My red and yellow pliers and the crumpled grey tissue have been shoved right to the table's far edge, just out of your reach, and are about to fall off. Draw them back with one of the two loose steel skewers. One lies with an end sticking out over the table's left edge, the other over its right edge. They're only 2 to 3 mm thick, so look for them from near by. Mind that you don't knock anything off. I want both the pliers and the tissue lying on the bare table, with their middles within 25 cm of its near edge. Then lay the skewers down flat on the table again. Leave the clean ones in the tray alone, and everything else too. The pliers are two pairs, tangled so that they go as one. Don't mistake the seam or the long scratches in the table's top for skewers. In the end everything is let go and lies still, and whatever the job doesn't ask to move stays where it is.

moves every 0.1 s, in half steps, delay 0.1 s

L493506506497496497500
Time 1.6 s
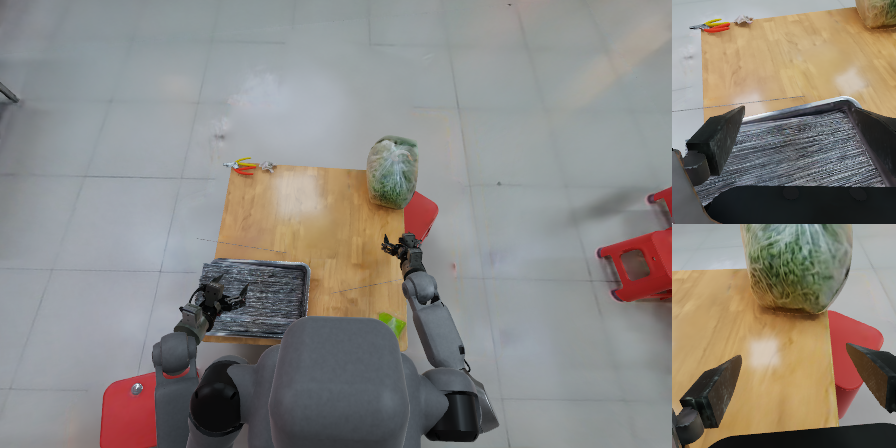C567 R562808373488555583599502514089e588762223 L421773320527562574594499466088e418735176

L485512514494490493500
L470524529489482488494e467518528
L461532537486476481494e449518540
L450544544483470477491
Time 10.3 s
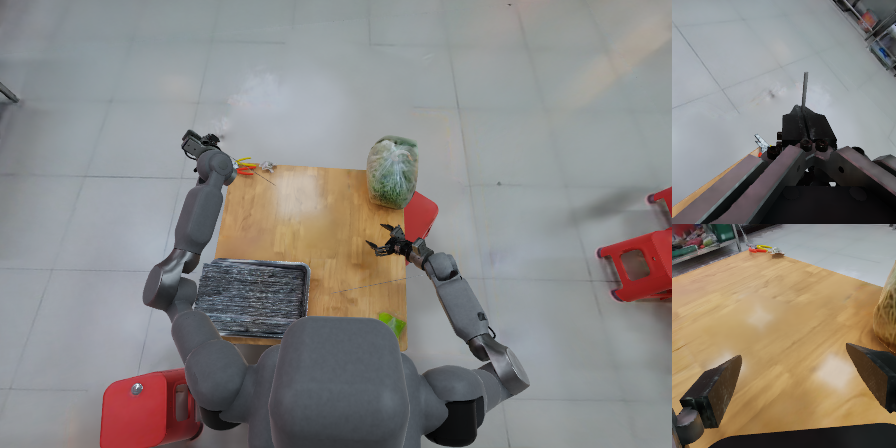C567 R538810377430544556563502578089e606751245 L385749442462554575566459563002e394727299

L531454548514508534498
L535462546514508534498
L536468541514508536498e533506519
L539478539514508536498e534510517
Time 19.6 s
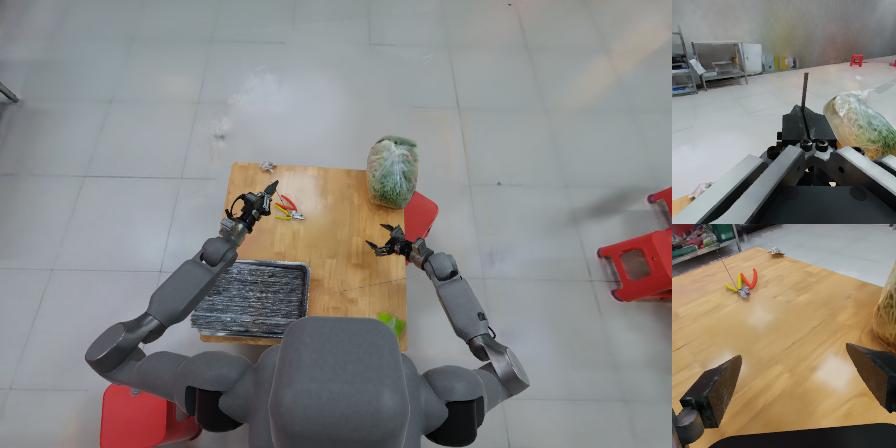C567 R538810377430544556563502578089e606751245 L454752396553509585585503447002e369725258

L574498453
L576498453500504498498
L576498453
L574498453500504498498
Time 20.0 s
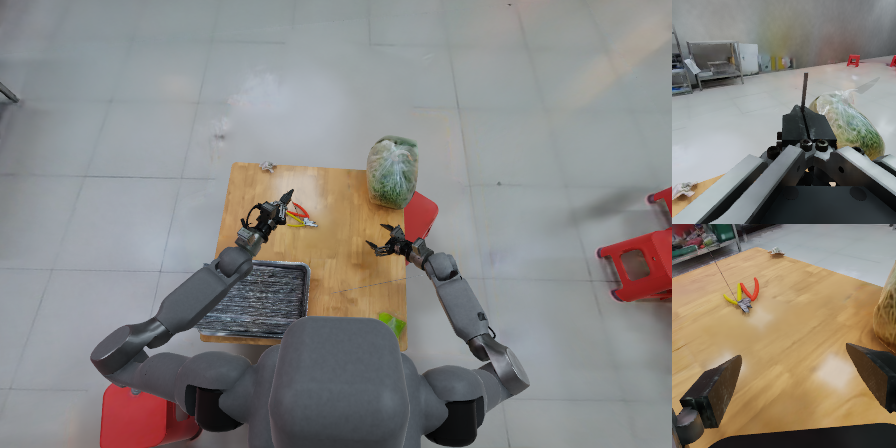C567 R538810377430544556563502578089e606751245 L469752387553509584584503446002e371729257

L574498453e520536489
L570498454500504498498e522538489
L566498457
L557498463
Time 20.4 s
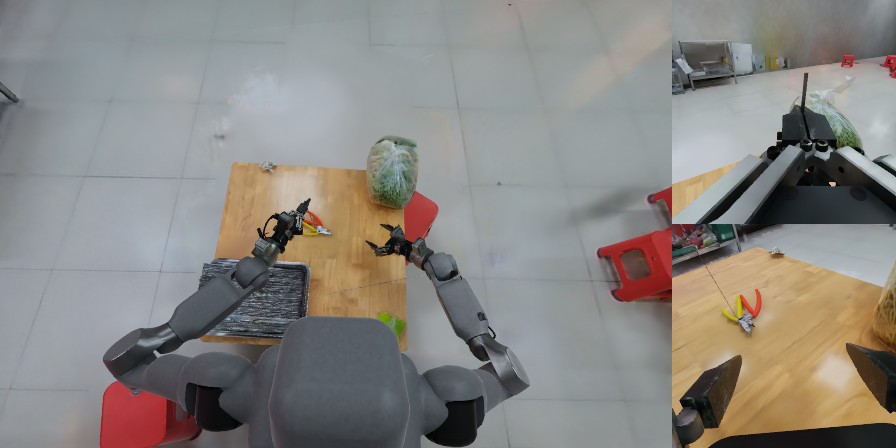C567 R538810377430544556563502578089e606751245 L481752379555509583584502445002e374734256

L555498463
L537498471
L522498479
L492500490
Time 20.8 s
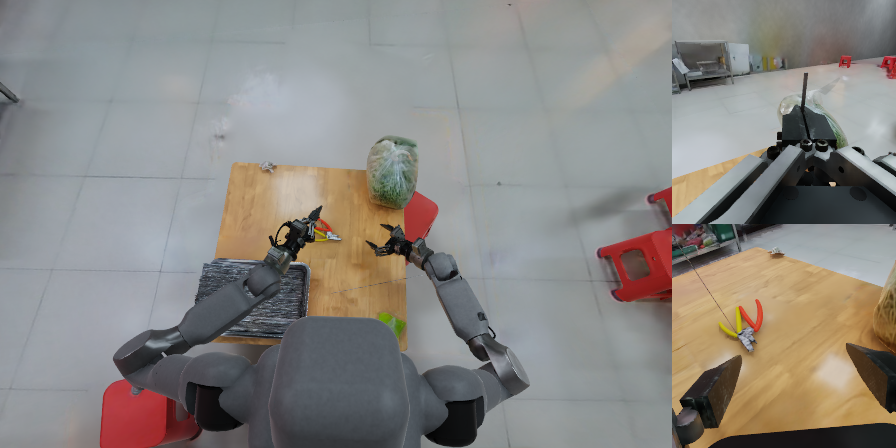C567 R538810377430544556563502578089e606751245 L489752373555508583583502445002e376737255

L470500494
L452500498
L449498499e476470473
L461498500e483480477
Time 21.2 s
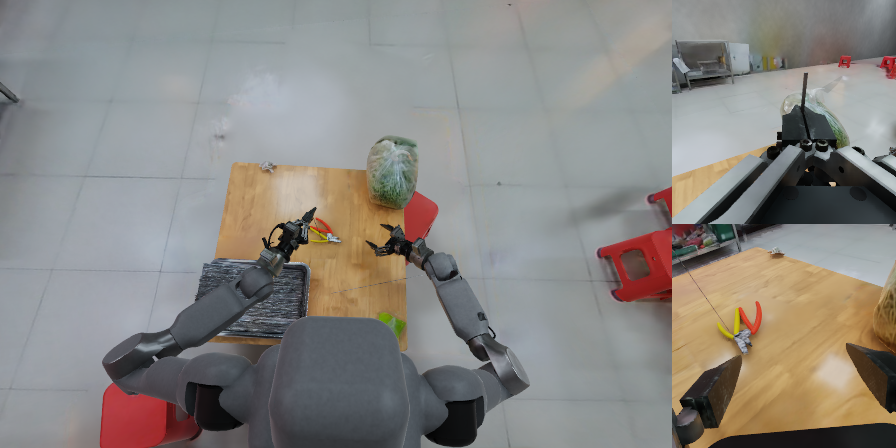C567 R538810377430544556563502578089e606751245 L483752372555508583583501444002e373733253

L472500502
L486500501
L494502501
hold
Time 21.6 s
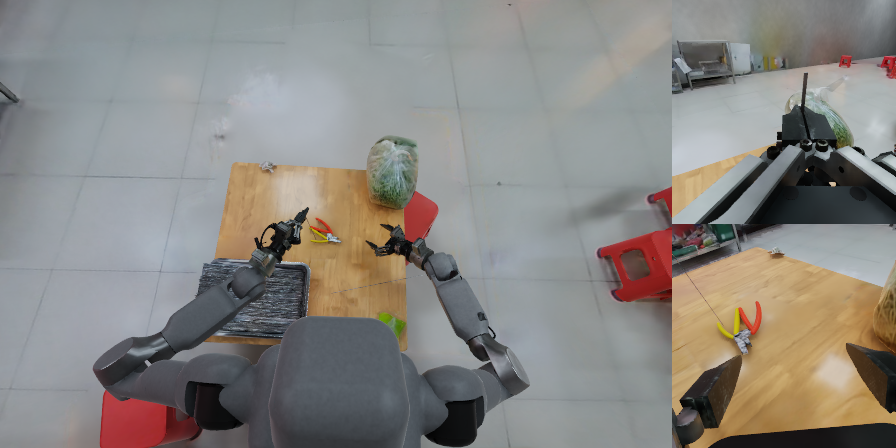C567 R538810377430544556563502578089e606751245 L478752372555508583583501444002e370731251

hold
L497494505500500498498
L493488508
L478470519499494494498
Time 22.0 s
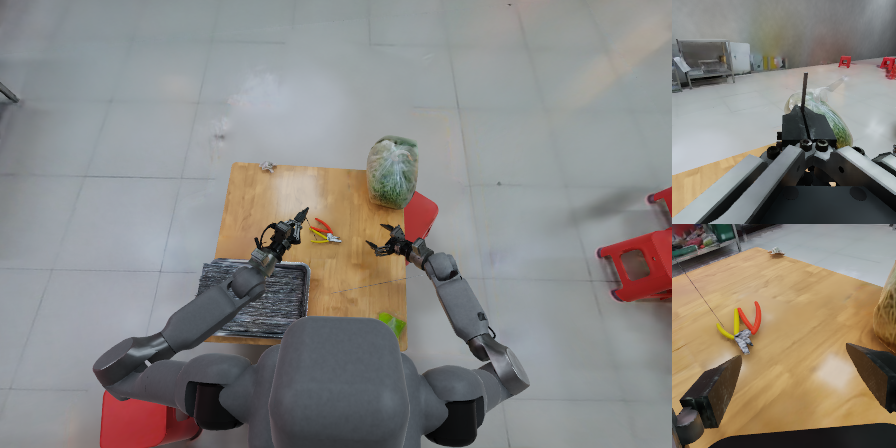C567 R538810377430544556563502578089e606751245 L478752372555509583583500444002e370730251

L465452528498490490498
L441442540499486486498
L422440548498482482498
L403458560497476478498
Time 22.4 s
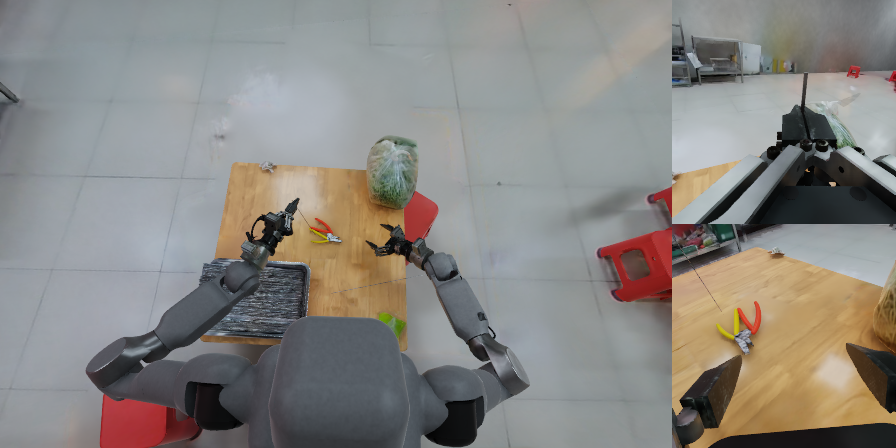C567 R538810377430544556563502578089e606751245 L469743378549506587587491451002e369728250

L391478565494476475498e505512487
R498500500 L384502566492474475498e513524483
R496500501500498498500 L379510565494472475498
R482504502494496491500 L380524561494472473498
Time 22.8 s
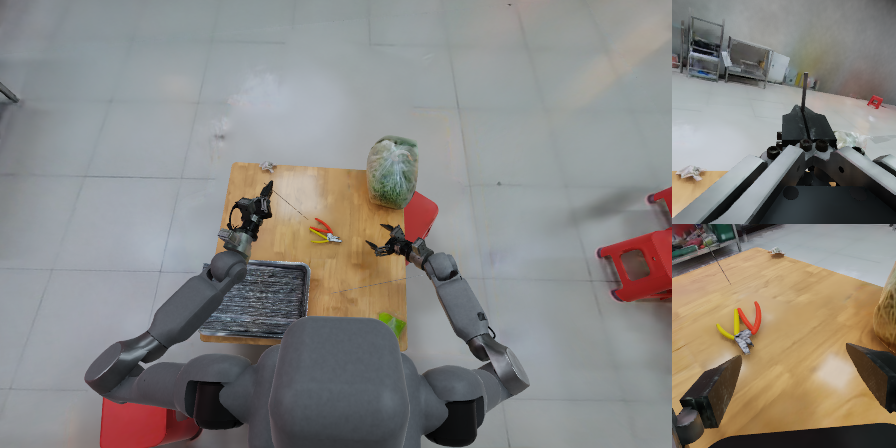C567 R538810377430545556563501578089e606751246 L444740393532502595590470470002e370730248

R470506504490492484500 L379532557494472473498
R445502510487486476492 L382538552492472473498
R431506513481484469492 L384542550492472475498e533546499
R418500516481482467489 L387542545494472475498e539552502
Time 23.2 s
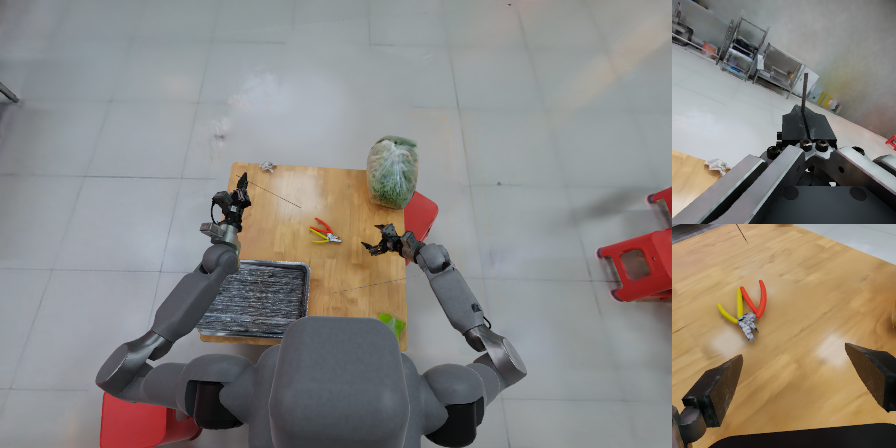C567 R530815377436563544557501582083e604750256 L421747404513503599586451490002e374736248

R416500516480480465492 L388548541492472471498
R418504516478480464490 L393552536492472471498
R420506519478480464493 L397548535494470473498
R424514519483482469491 L404552531494470473498
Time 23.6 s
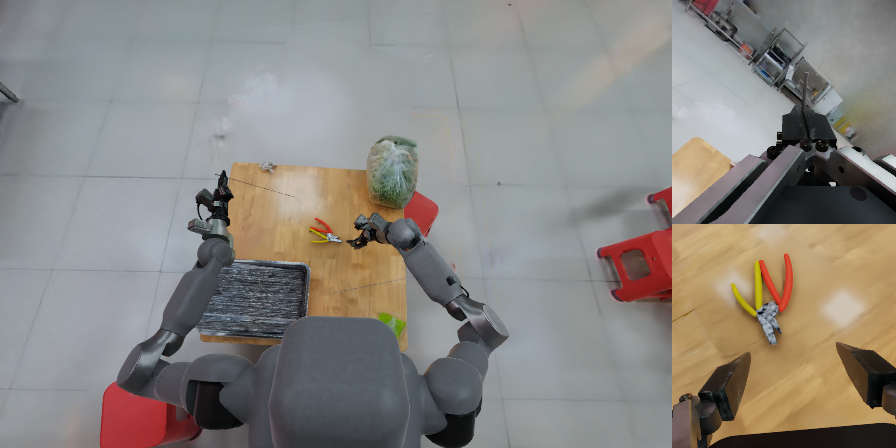C567 R513816379446580526548503588073e597745276 L403756410497507600576435507002e381744250

R457540518483484459494e449314696 L410552528494472473498
R474556522488488464500e423374642 L415554525492472473498e548540524
R477558527496490472500e411436589 L417556522492472473498e551540528
R488544521501496485500 L426558518494472473498
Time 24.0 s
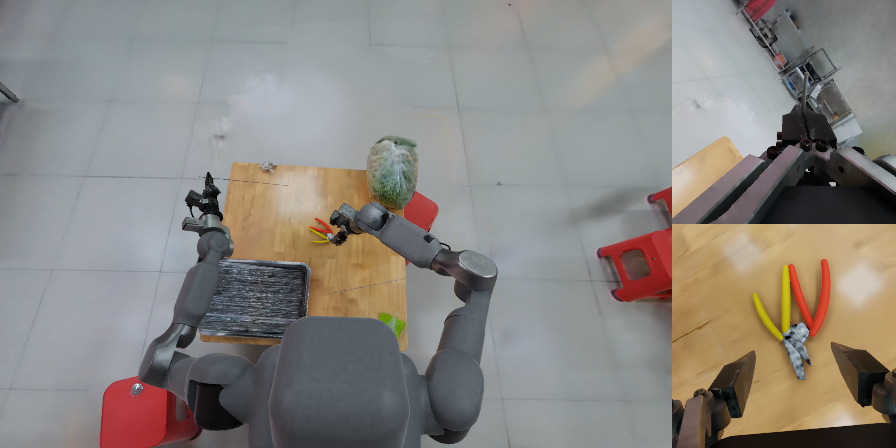C567 R499823381458590513540506591067e589723304 L386768415479515597558422525002e389751254

R491534506 L428558516494472473498
R497518503 L439560513494472471498
R498508500e491482514 L441558513494472473498
Re493472516 L452560513494474473498
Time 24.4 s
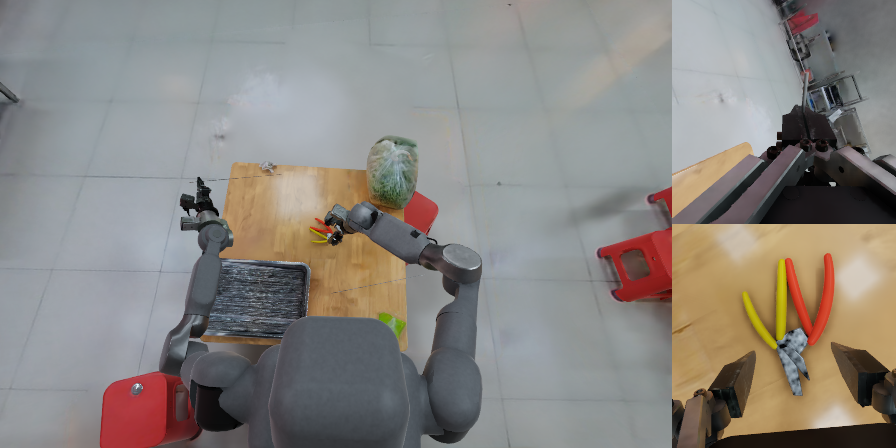C567 R497828381461591512540505592067e581721308 L372782418464527589532414539002e399756262

R510500506 L455560510492472471498
R507500505 L463558508492472471498
R503500503 L470554511494472473498e551506554
Re493476514 L475556509494472473498e554502558
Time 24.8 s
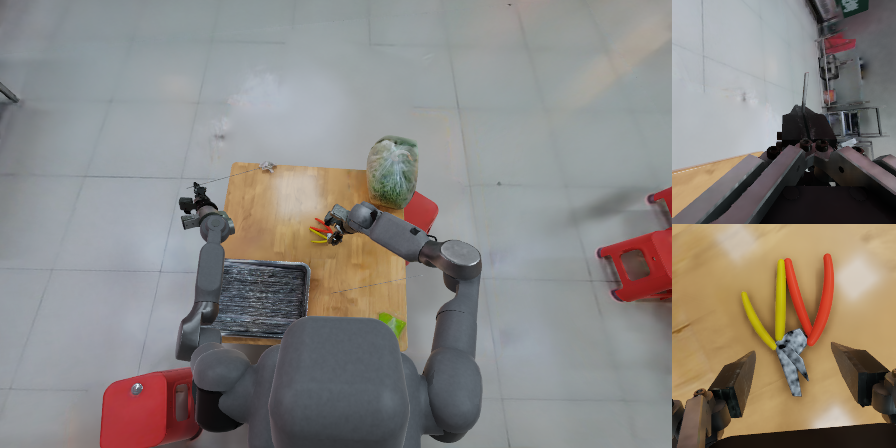C567 R498828382462592513539504592067e581718310 L365793420455539580508412547002e406758271

Re491470516 L481558508494472471498
R507500505 L487558507492474471498
L495560507492474473498
L501562506495476477498
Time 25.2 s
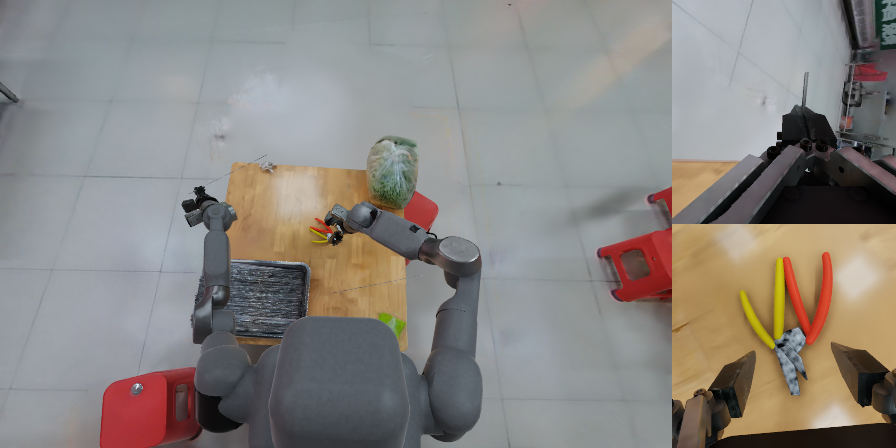C567 R498828382462592512539504592067e580715311 L361806421450553569481416551002e415757282

Re491474514 L507566505495480479498
Re489470517 L504554501495486485498
R505500503 L502538502496492491498
L500518502
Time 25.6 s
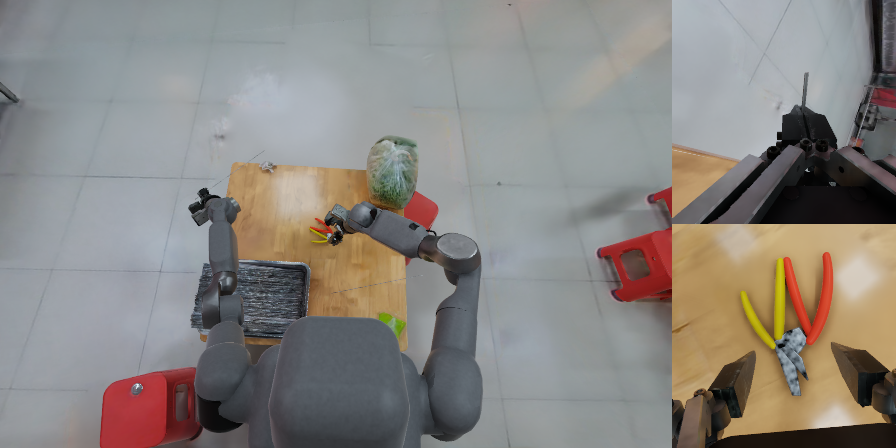C567 R498828382462592512539504592067e579713313 L362817421449561560464421550002e421753291

L500506500
L503498503
L503496503e511500504
L501496504
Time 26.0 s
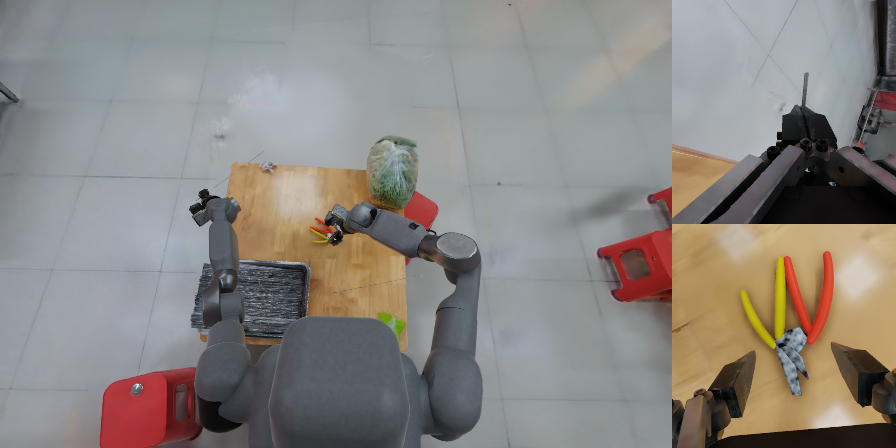C567 R498829382462592512539504592067e579712313 L362819421449562559463422550002e421752292

L501496504
L501494504
hold
hold
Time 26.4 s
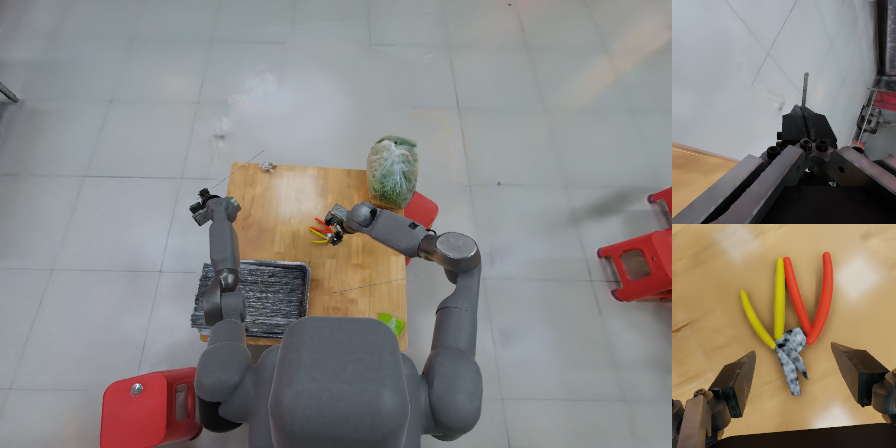C567 R498828382462592512540504592067e579712313 L362819422449562560462422550002e422752293

hold
hold
hold
R500506500500498500500 L500508500
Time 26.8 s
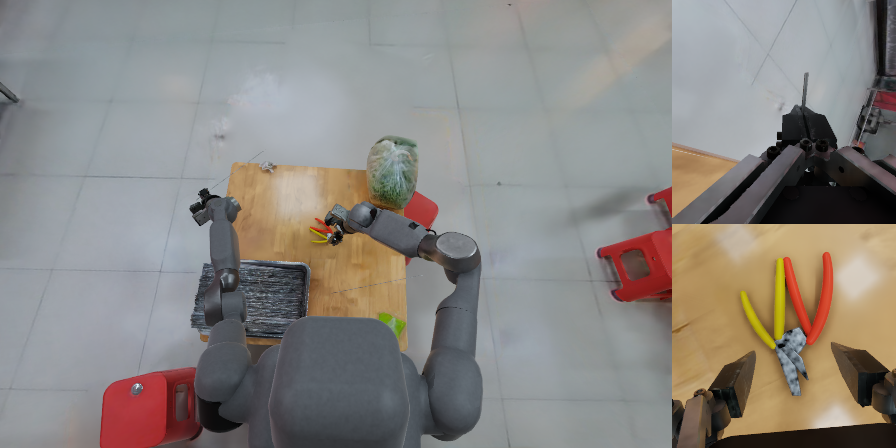C567 R498828382462592512540504592067e579712313 L362819422449562560463422550002e423752293

R500512500 L500514500
R504522499498496498494 L500530498
R505532497498494498494e477502507 L502542498
R506536501500496498495e477504505 L501544496
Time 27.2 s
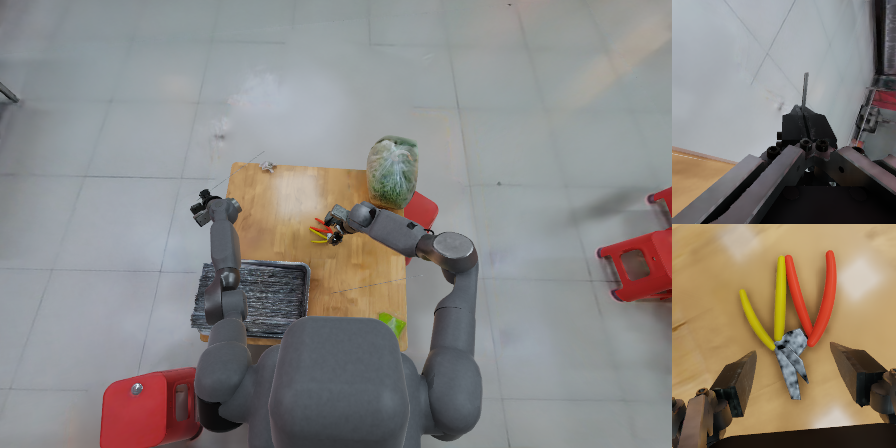C567 R497831383462592511537504593064e577713314 L362821422449561560463421549002e423752294

R508536500 L503538495
R504526499 L503522495498502500498
R503520495 L505514497498506498498
R501510496500498500460 L507508496500508498498
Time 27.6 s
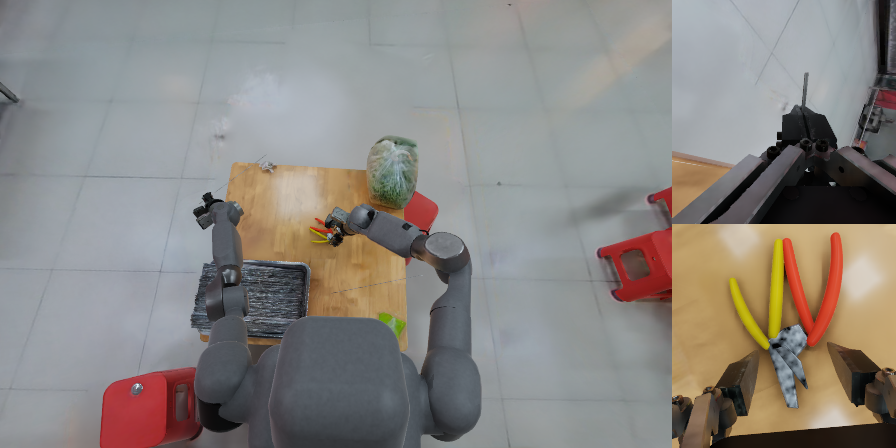C567 R498836383462592511536504593061e574714314 L363827422450562560463422550002e424751296

R502504498500498500460 L505504493498508500498
R502502498498500500460 L512502489498508498498
R502502498498500500468 L518500490498508498498
R502502500500500500472 L525498484
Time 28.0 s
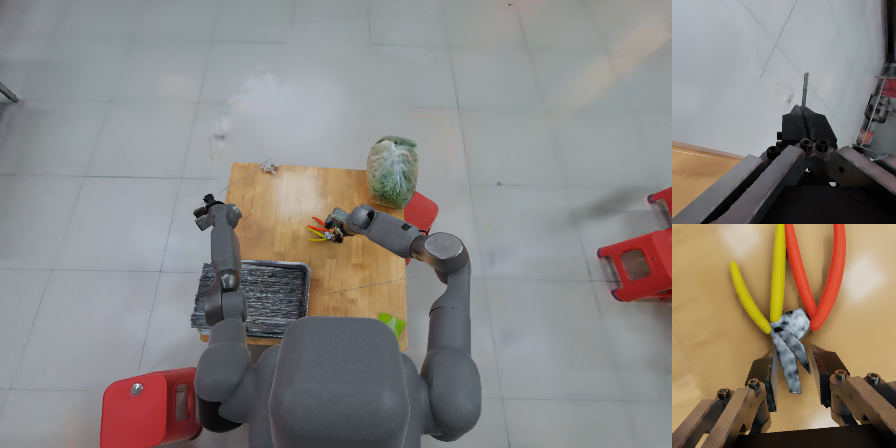C567 R498837383462592510536504593029e573714314 L366828421455564562465423554002e423754291

R502502500500500500472e497490505 L530500479498502498498
R502502498500500500472e495490505 L540502475495502497498
L539498473495502497498
L543498472
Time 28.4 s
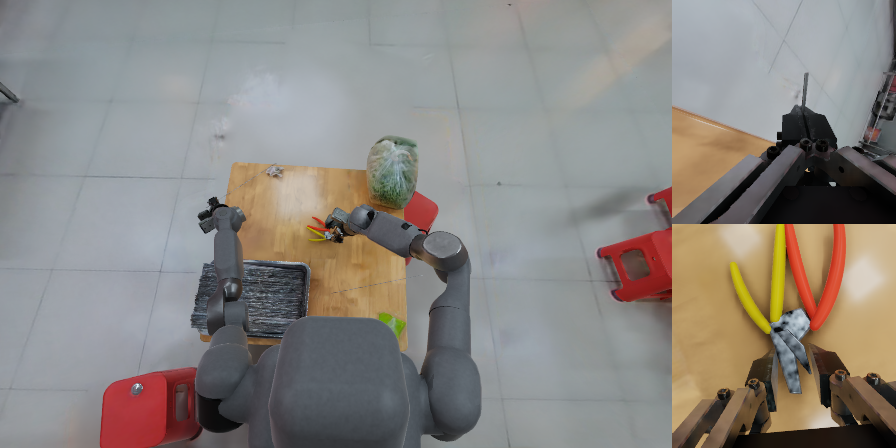C567 R498837383462592511535504593029e573713315 L372828416457567561464425556002e424757286

L542500468498500498498
L533504474e497514470
L521500485e493508479
L508500490
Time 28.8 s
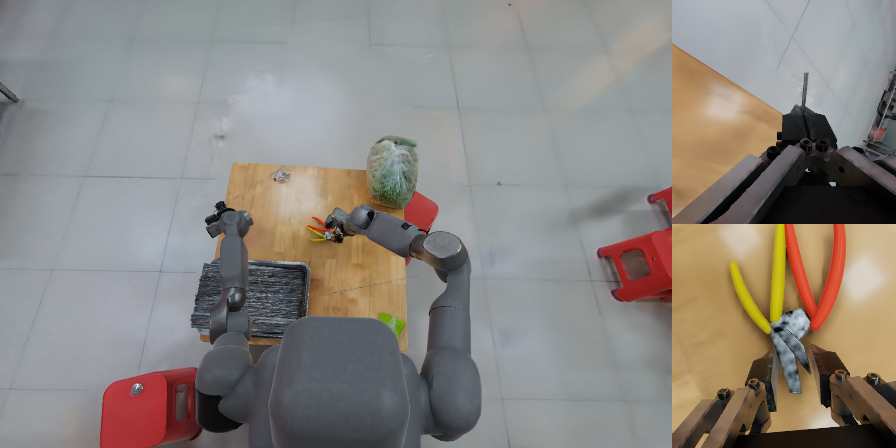C567 R498837383462592511536504593029e573713315 L379828412458568560463427557002e425761280

L503502495
hold
hold
L500504498
L500504498
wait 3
R500494500 L507500492500500498498
R500486500 L513500485
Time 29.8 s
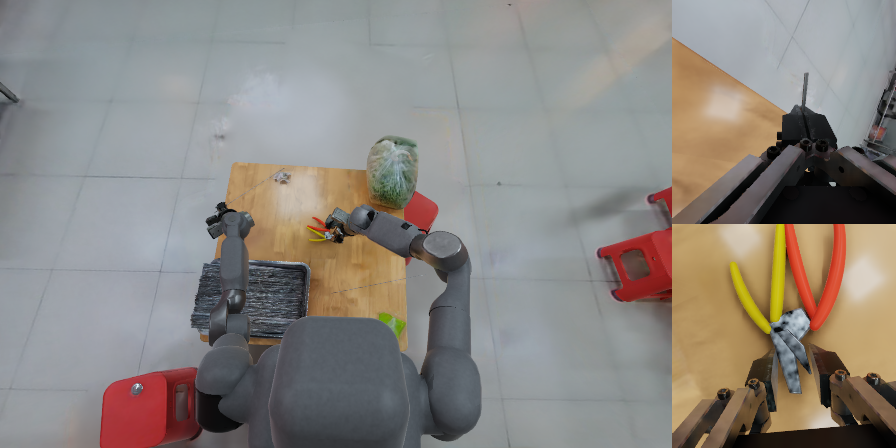C567 R498837383462592510536504593029e573713315 L380828411458568560463427557002e424762278

R500472500 L527500472497500497498
R501458504 L540502460495498497498
R505450497502494502490 L551498454497500497498
R512448489502490502490 L560500448497500495498
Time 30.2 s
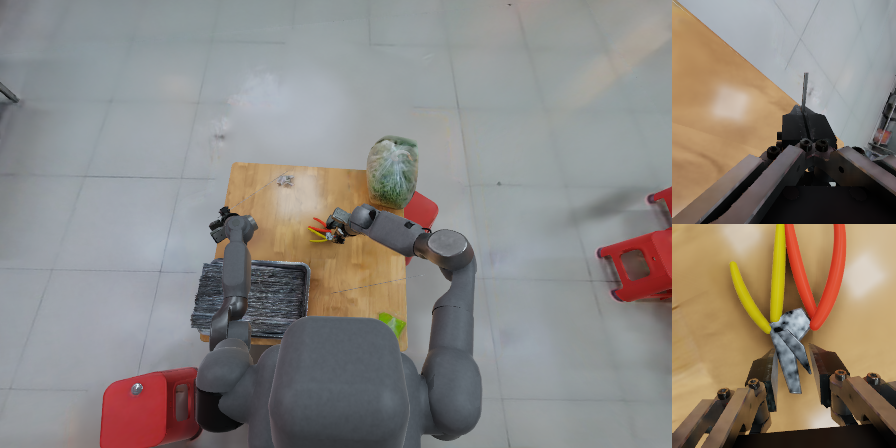C567 R499833381463592509535504594029e576710315 L386828404459570558461429559002e425764273

R523456474500486502490 L557498442495498495498
R533464464500482502490 L560496446
R538470459500480502490e543450493 L558496446497500497498e534520450
R538470457500480502490e541450491 L561500444495500495498e539518453
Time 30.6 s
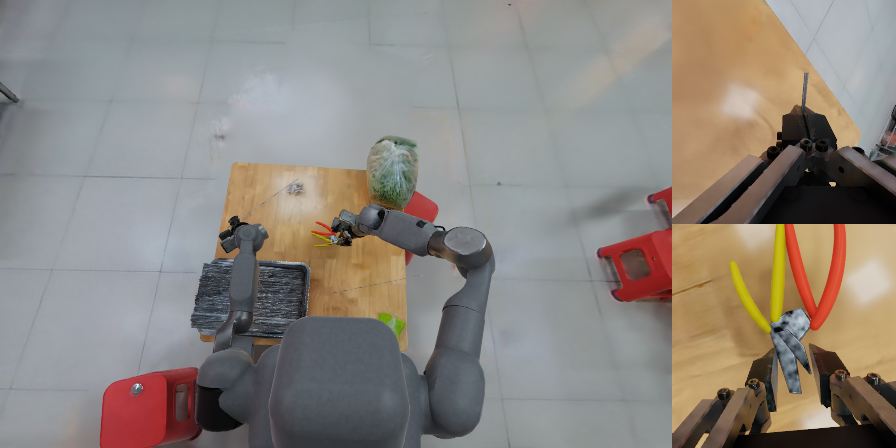C567 R505827374462592505524505597029e585702314 L397828392460573555458432560002e428768263

R535472464502482502490 L552498450496498493498
R530474469502484502490 L542498456
R520480477500490502490 L532498470500500498498
R510484488500494502490 L526500478
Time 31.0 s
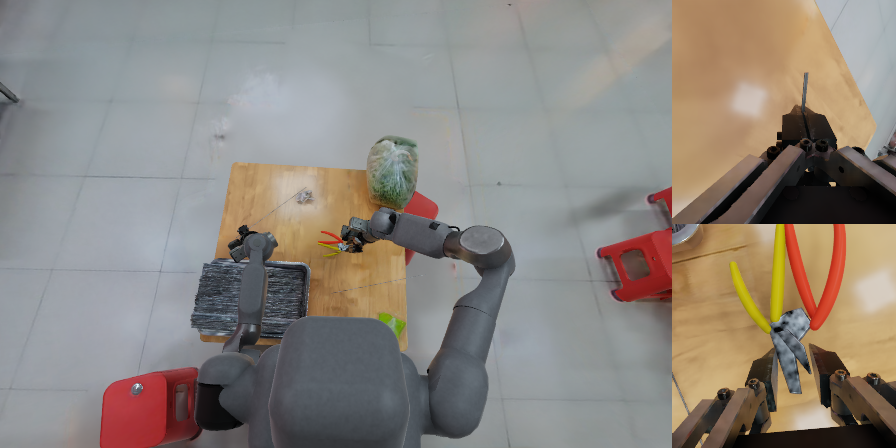C567 R512823366461592501512505599029e591696312 L406829383462576553455435562002e433770255

R502488500 L510496490
R497490505 L505498497e512502499
R493492508 Le513502501
R493492508
